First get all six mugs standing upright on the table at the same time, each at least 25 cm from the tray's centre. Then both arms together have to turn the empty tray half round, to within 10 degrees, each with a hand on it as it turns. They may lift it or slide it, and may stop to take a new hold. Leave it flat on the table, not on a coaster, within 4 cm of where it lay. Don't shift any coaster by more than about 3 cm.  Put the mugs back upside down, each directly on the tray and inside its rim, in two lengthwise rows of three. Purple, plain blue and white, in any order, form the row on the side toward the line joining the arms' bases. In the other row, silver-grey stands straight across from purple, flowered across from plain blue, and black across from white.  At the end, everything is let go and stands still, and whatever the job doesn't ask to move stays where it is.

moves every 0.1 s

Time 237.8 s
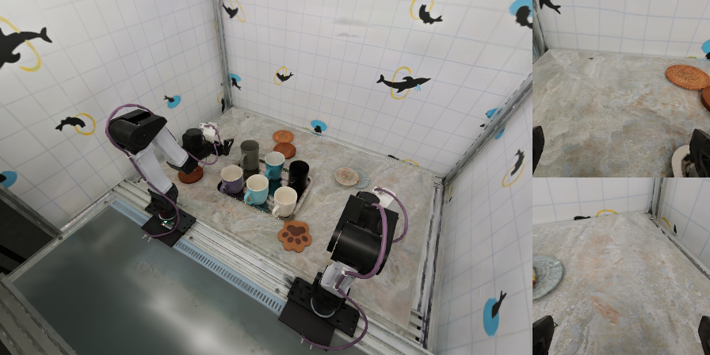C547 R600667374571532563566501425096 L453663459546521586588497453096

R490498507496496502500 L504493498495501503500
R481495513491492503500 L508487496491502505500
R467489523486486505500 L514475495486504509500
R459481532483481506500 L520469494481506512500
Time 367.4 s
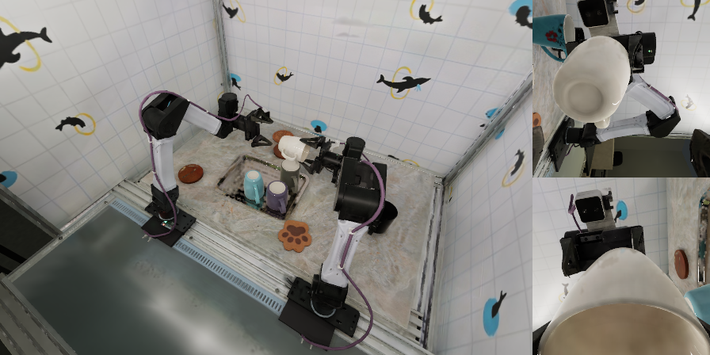C547 R528640415414503551495599485081 L505633426587500450501400501096

R500475499514499496490
R500483498509500497490
R500488499506501498490
R501491499504501499490
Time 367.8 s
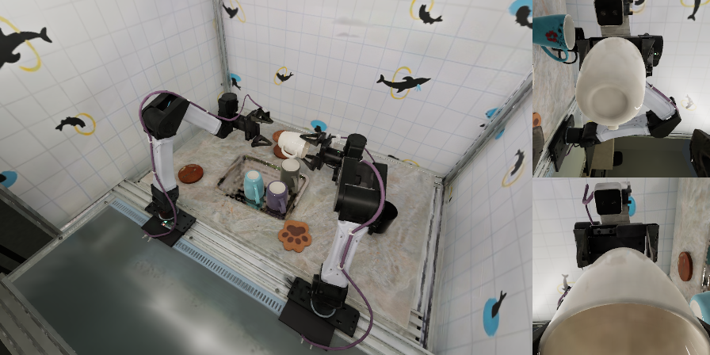C547 R528635414413501549498600495081 L505633426587500450501400501096

R501494500503501499490
R501498501
hold
R501501501
R501501501
R501501501
R501501501
R501501501
R501501501
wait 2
L510500493
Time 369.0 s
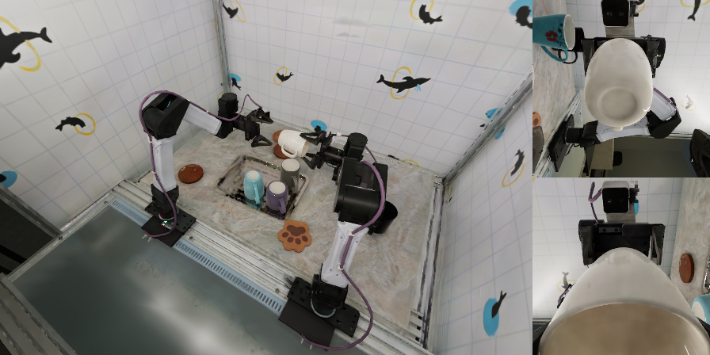C547 R528634414413500549499600498081 L505633426587500450501400501096

L521500486
L532500480
L537499481
L536499485500496500500
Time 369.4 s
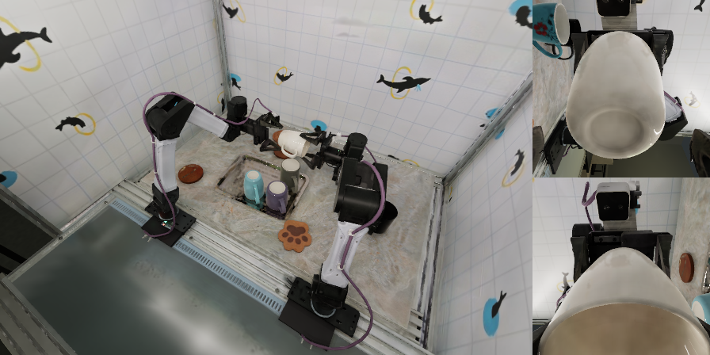C547 R528634414413500549499600497081 L515633418584500446501400500096

L534499489500495500500
L522500496500495500500
L512502502499495501500
L504502506499495501461
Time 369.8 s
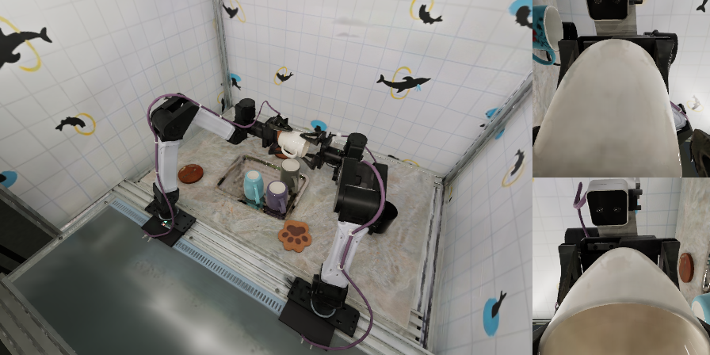C547 R528634414413500549499600497081 L521633415585500447500400500087

L502502506499496501461
L501500506500497500480
R500502500 L501499505500497500484
R500502500 L501499505500497500484
R500502500 L501500504500497500484
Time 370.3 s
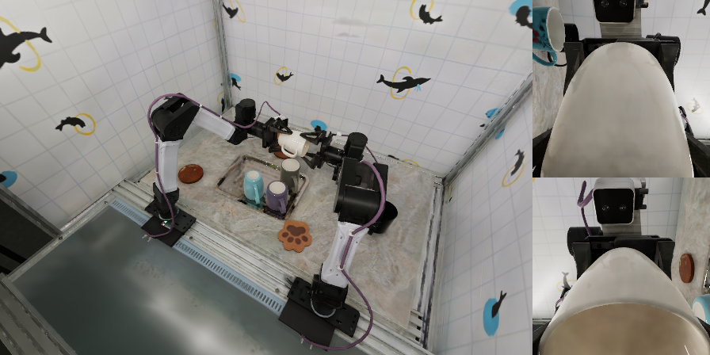C547 R528633414413500549499600498081 L522633415585500448501400501074

R500502500499500500516 L501499504
R500502500499500500516 L501500503
R500502500499500500513 L501499502
R500505500 L499498498
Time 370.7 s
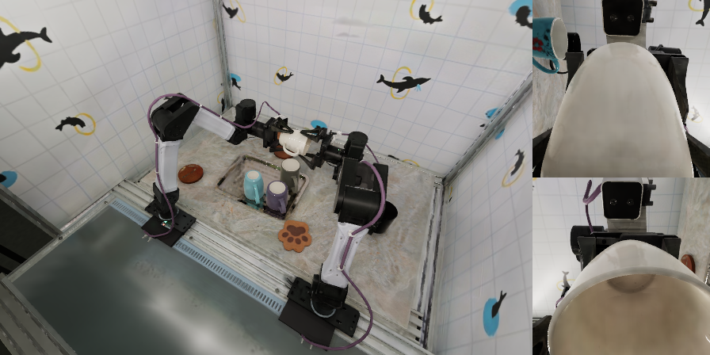C547 R528632414413500549500600500096 L523634417588501452502400502074

R500506500 L497498496
R500506500 L497498496501503499490
R510506495 L486498502502502499490
R519506489 L475497508502501499490
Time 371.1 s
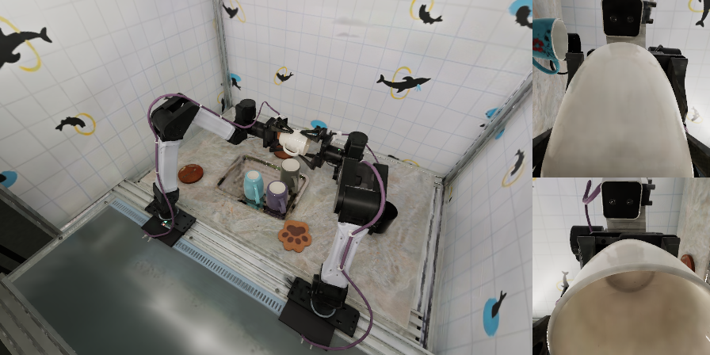C547 R528632414413500549500600499096 L523634417588501452502400502074

R527505484 L462496507508492501490
R533504479 L454492503515485504490
R532503477499506499500 L452489496522482509490
R526505477499510498500 L456485495529482511490
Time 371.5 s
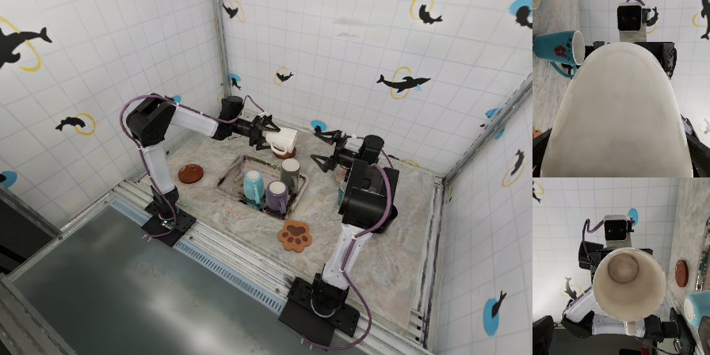C547 R540632410416501555500600499096 L509631419594510466508401491074

R521507480496517494500 L457494496532486518490
R522510486493523491500 L455510498530489525490
R525515490488525486500 L456518499528495531490
R528523491484525483500 L456514498529500532490
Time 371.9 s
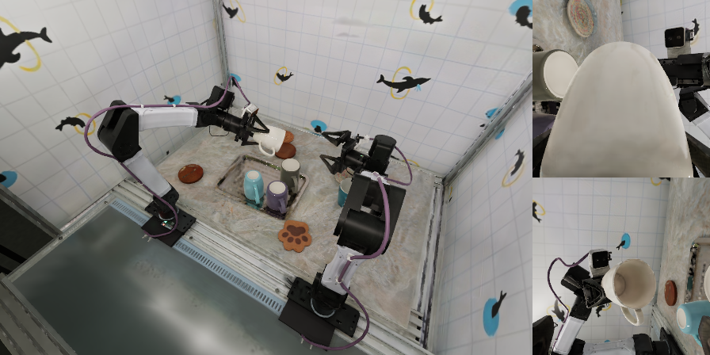C547 R546628406430509570511599498096 L498632419591539485532412466073

R529532492479521480500 L455508494529506532490
R529532492476517477500 L453506491529510531490
R528532490475512475500 L453506488527514531490
R525533485473509474500 L454506487525516531490
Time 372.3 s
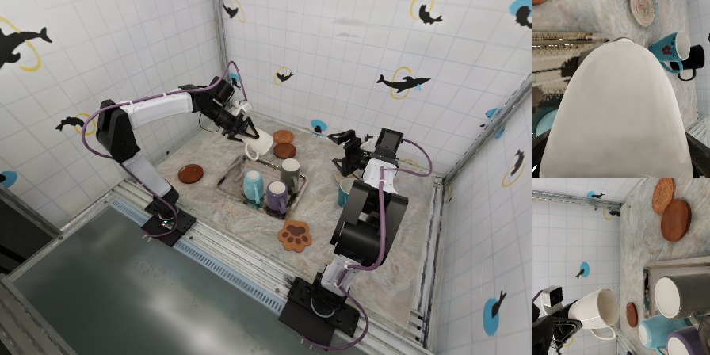C547 R555631405448536578533592479096 L486636420572569495556438444073

R524536482472505474500 L456506486523519531490
R523540481470502475500 L459507486521521531490
R522544482468499476500 L461509489518524532490
R521549482467497477500 L462512491515525532490
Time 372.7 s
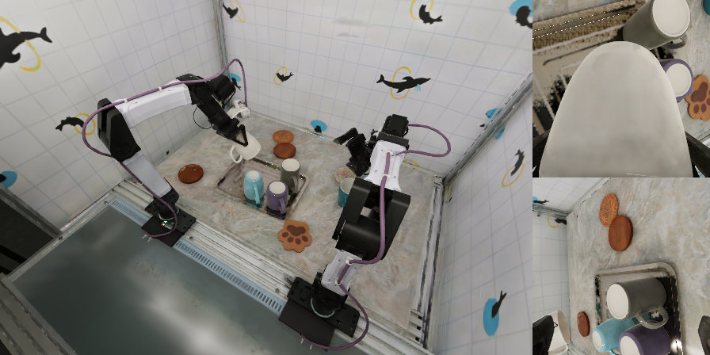C547 R563634403466564569555573460096 L476638418548588501557470424073

R519550481466494478500 L463513492513526533490
R516547481466492479500 L462512491511527532490
R516545481467490479500 L465518491509527530490
R516544480467488480500 L466526492507525528490
